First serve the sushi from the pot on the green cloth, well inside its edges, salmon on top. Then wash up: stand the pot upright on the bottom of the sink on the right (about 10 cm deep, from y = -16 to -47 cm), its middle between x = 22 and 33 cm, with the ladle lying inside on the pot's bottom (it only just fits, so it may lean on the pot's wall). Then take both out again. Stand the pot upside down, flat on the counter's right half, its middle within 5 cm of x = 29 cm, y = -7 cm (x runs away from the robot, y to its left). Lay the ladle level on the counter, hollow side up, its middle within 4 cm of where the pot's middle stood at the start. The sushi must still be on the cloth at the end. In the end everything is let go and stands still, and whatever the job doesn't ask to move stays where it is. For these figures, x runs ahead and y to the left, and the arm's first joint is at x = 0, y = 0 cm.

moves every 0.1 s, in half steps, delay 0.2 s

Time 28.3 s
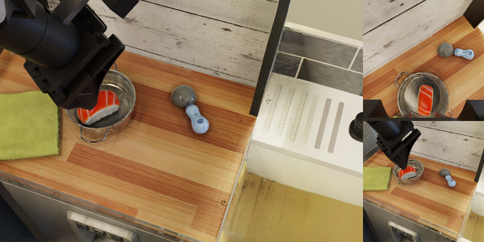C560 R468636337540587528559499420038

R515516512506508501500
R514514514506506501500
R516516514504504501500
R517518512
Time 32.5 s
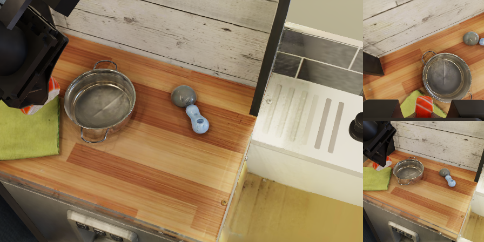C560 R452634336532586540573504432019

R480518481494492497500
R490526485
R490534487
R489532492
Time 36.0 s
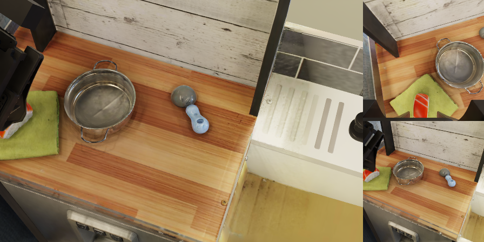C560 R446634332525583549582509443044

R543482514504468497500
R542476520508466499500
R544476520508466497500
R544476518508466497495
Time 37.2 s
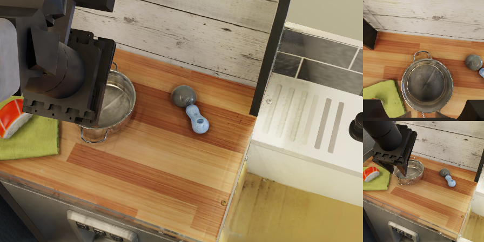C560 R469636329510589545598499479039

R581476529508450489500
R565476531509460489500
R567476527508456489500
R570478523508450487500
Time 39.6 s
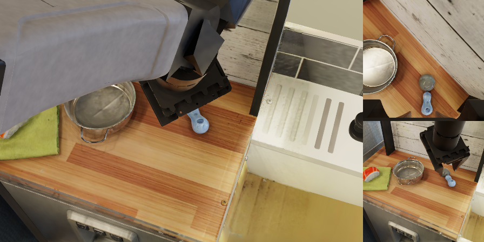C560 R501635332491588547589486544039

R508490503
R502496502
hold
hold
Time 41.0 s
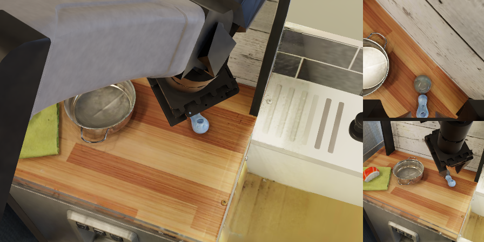C560 R504639334490588546589487543039

R499534510
R497534510
R495532509
R493526507
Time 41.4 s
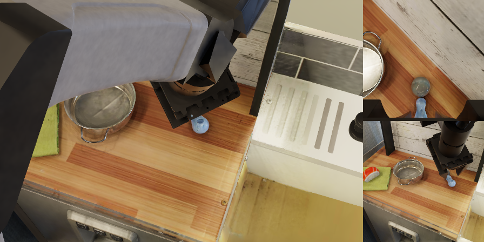C560 R504642335491588547590486542039

R493522505
R494518501
R494518501
R492518499
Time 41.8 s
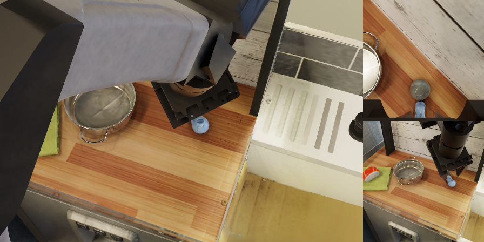C560 R504643336491588548590486542039

R492518499
R494516499
R500508500
R506502503
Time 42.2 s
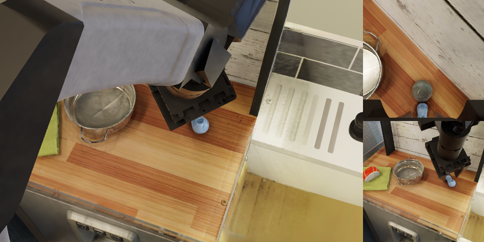C560 R503645336491588547590486542039

R504500503
hold
hold
hold
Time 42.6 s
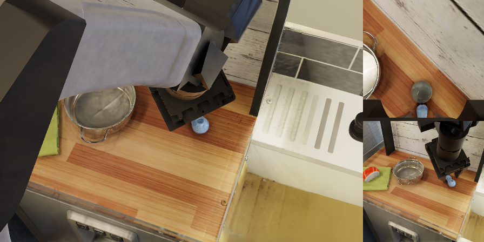C560 R504645337493588548590485541039

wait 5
R498500498498500502493
R498500498498500502493
R498500498500500502487
R498498498500500502487
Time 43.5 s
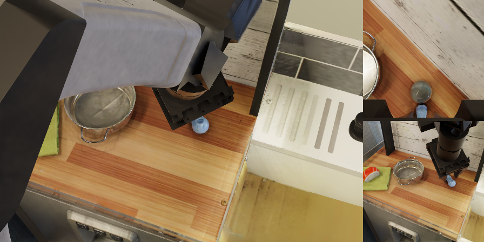C560 R504646337493588548590485541031

R498498498500500500487
R498498498500500500491
R500498498500500500494
R498498498500500500492
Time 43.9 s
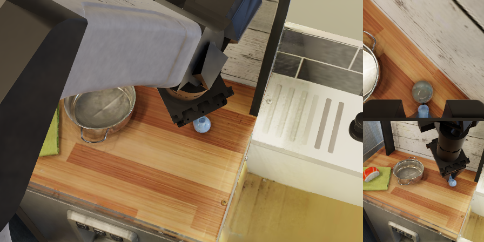C560 R504646337493588548590485541015

R498498498500500500495
R498498498500500500495
R500492498
R500484498
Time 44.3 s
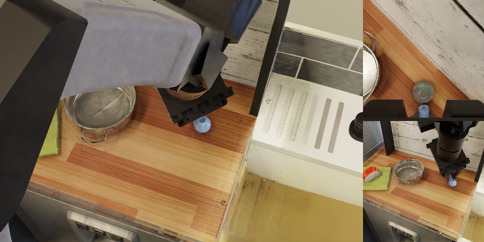C560 R504646337493588547590485541014

R500450500509500495490
R500416500518500488490
R470416498515492490490
R442430496511484495490
R428462495502480500490
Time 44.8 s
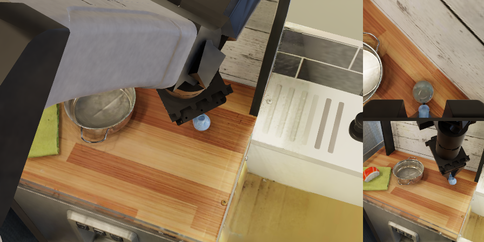C560 R503641336495586550590482541013

R413486485495478507490
R414490479493478507490
R420482481495478507490
R445476489499484504490
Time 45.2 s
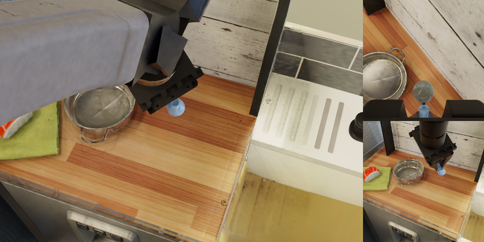C560 R493636336491586551585480549013

R455476492501488504490
R459482491501490504490
R457484490499488504490
R461482493501490504490
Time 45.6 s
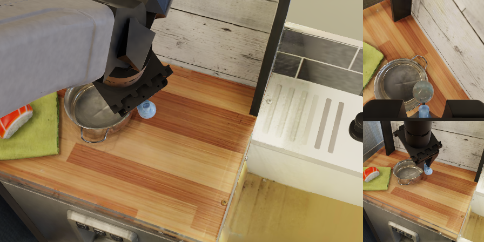C560 R484635335485586548580483557013

R467482494501492504490
R471482494501494504490
R472482494501494504490
R472482494501494504490
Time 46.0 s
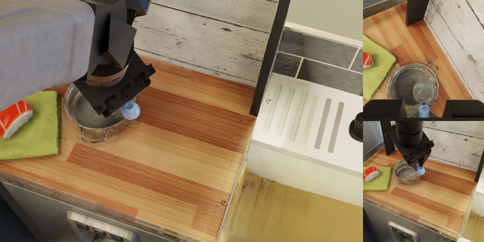C560 R479634334482587546577484561013

R474482495503494504490
R478482495503496504490
R482484496
R488484496
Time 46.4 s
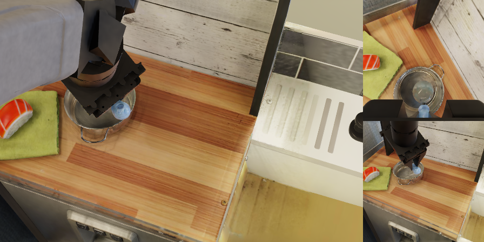C560 R476634334480587545576485563013

R490484497
R490484497
R490484497
R492486499
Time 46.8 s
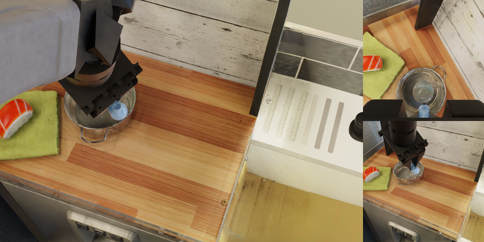C560 R476634334480587545576485564013

R494492499
hold
hold
hold
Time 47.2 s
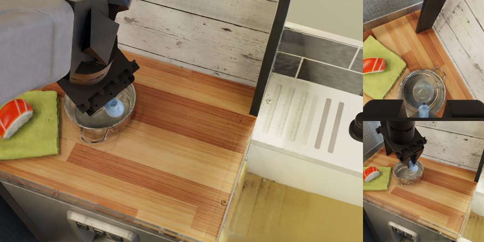C560 R475632334478586546576485564013

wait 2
R496516518
R492528529
R491534537
R502544534
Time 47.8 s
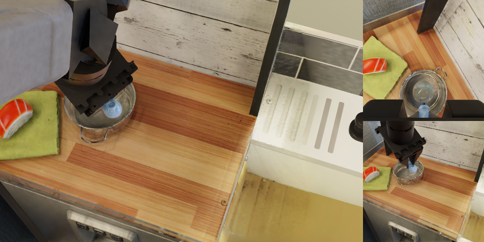C560 R473632334478586545575486564013

R510542530504502497490
R515538524507504495490
R513536522507502495490
R513532522505502495490
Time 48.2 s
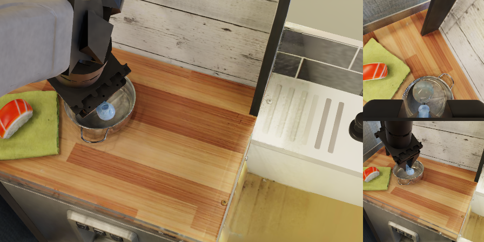C560 R471637335476587543575488565013

R513530522505502495490
R513528522505502495490
R514530518505502495490
R512528518505502495490
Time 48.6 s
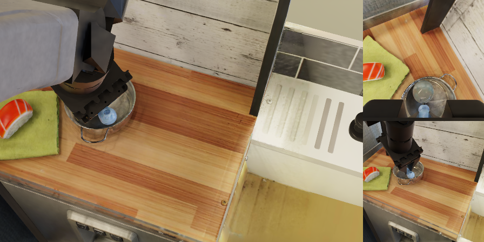C560 R471640336476587544575488565013

R512526514
R512520516
R512516516
R512514516
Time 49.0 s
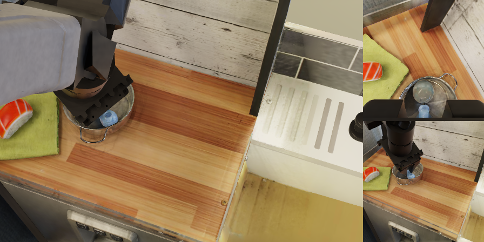C560 R471642336476586545575487565013

R512514516
R512516514
R511512511
R509506507
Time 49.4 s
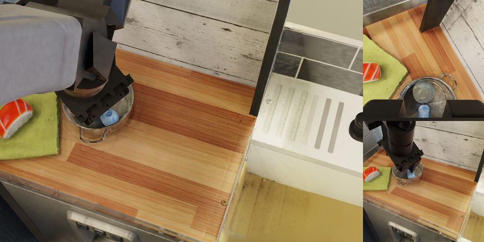C560 R472643337476586545575487565013

R507500505
R504500503
hold
hold
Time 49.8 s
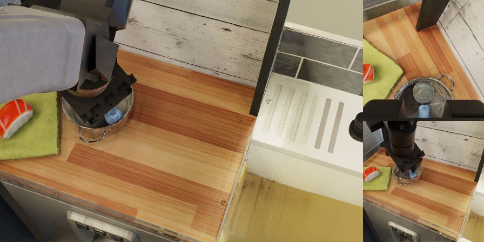C560 R473644338478586546575485564013

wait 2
R500502498498500502522
R500502498498500502522
R500500498498500502521
R500498500
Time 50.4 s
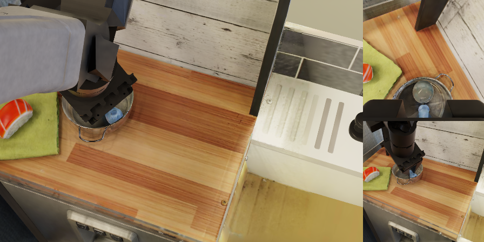C560 R473644338479586546575484564025

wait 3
R500456502515500496500
R500416502529500494500
R483414488525500497500
R471432476516498502500
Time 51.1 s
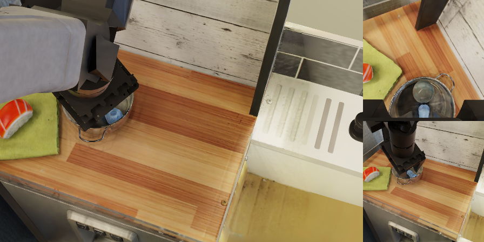C560 R473643338479586547575483564036

R461470463499498510500
R461502459489498511500
R462508455486498512493
R465500461491498511493
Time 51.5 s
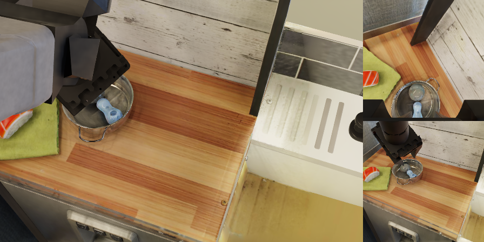C560 R471632338480580556575476562036

R466492465495496509500
R468490468497496510500
R470490470497496510500
R470492470495498509500
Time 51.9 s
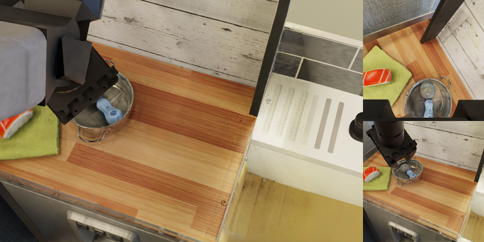C560 R468633335477582553576480563029

R470494470495496509500
R471494472497496508500
R477494477497498506500
R481496479
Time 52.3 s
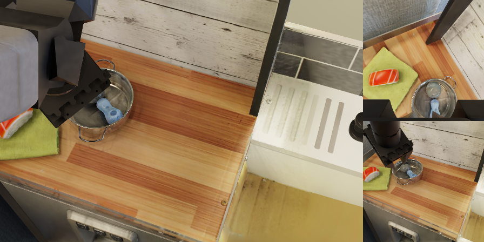C560 R466632333475582551576483563029

R484496482
R488496484
R488496484
R488496486
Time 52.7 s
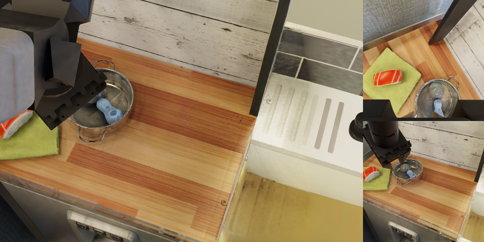C560 R465632332474582551576485563029

R490496487
R491498491
R495500495
hold
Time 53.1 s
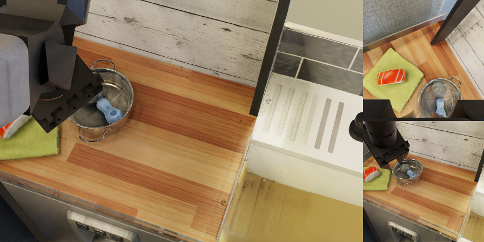C560 R464631330473582551576485564029

hold
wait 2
R497522506
R495538509
R494548515
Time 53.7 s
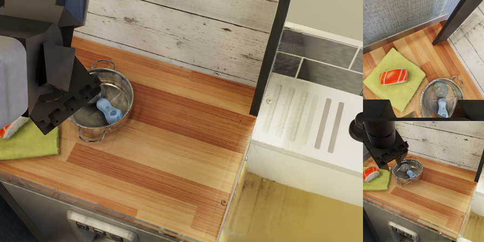C560 R463632330473582550576486564029

R498544528506500499500
R504534535510500497500
R505522537512502498500
R505518537512502498500
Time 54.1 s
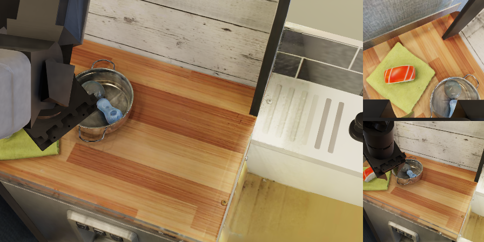C560 R461638328471584546575490565029

R504524529506502497500
R503528523
R504534515
R505538511
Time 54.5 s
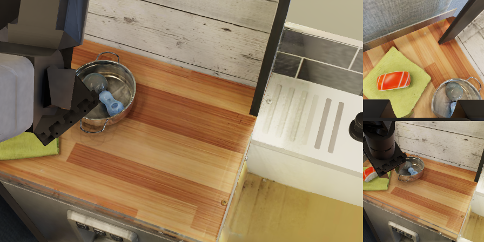C560 R461639331471581551575486565029

R506538503
R506536497494502497500
R509530495494504497500
R511516506
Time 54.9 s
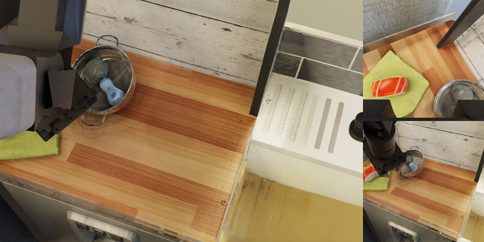C560 R460642333470580552575486565029

R512506514
R512506514
R512504514
R513502512
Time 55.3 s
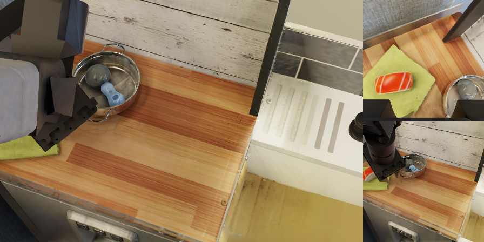C560 R460644331470582550575488565029

R509502509
R507502505
R506502503
R506502499
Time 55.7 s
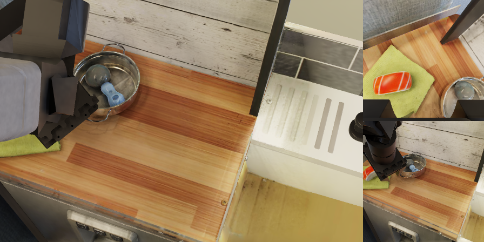C560 R460644333470581551575486565029

R504502499
R504502499
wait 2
R502468498513500496500
R502436500525500495500
R503434506521512495500
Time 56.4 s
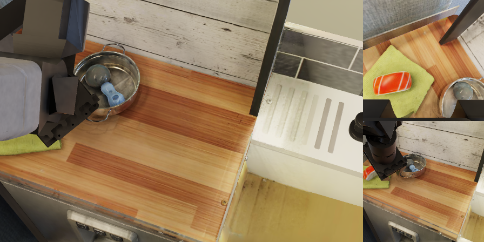C560 R460644333471581552575486564029

R498440516512522500500
R495462520499532506500
R490464527495536509500
R492464531492540511500
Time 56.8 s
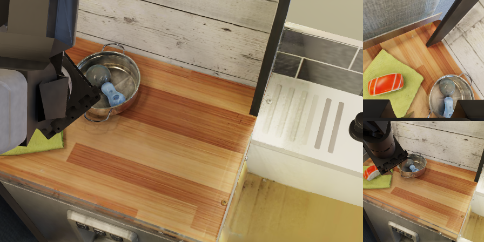C560 R463638335480578559579477557029

R492468527490542513500
R493472519488544513500
R492476515488544515500
R489480507490530513500
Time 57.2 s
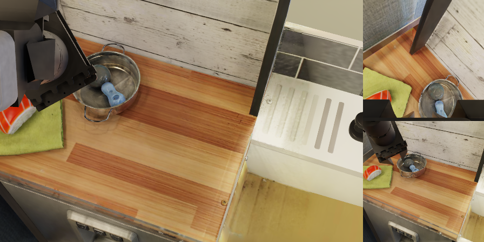C560 R464634341491579560589479541029

R486486498494518511500
R485490490495508509500
R481490489497502510500
R481490493499498508500
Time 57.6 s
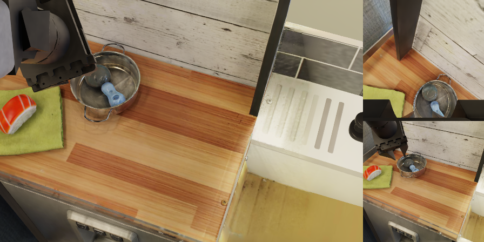C560 R465632343499581559595482527029

R480488495499496508500
R482488500501496508500
R486486502501496506500
R489486505503496504500
